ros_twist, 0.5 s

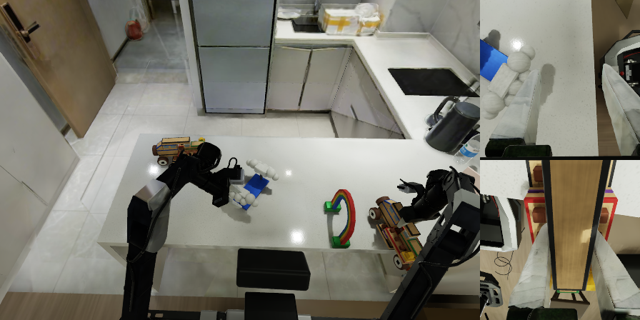R 336 -529 133, 0 1 -100, 17 -98 -1, 31. L 353 72 250, 1 -68 -73, -100 -1 0, 50. Camera -76 50 957, 64 2 -77, 4 -100 1

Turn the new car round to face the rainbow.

right_twist: {linear: {x: 0.012, y: -0.001, z: 0.001}, angular: {x: 0.01, y: -0.01, z: -0.96}}
right_gripper: {position: 0.000}
left_twist: {linear: {x: 0.000, y: 0.000, z: 0.000}, angular: {x: 0.00, y: 0.00, z: 0.00}}
left_gripper: {position: 0.050}
